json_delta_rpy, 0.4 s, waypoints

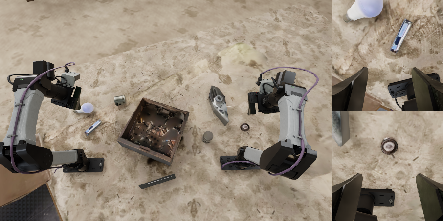R 209 -468 172, 33 1 -94, 5 -100 0, 76. L 243 415 217, 34 -11 -93, -33 -95 -1, 62. Camera -157 -30 919, 46 0 -89, -1 -100 -1

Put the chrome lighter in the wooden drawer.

{"right": {"position": {"x": -12.0, "y": -2.1, "z": -21.1}, "rotation": {"roll": -0.1, "pitch": -1.0, "yaw": 2.2}, "grip": 0.88}, "left": {"position": {"x": -4.3, "y": -23.5, "z": -27.1}, "rotation": {"roll": -0.5, "pitch": -3.1, "yaw": -12.8}, "grip": 0.70}}
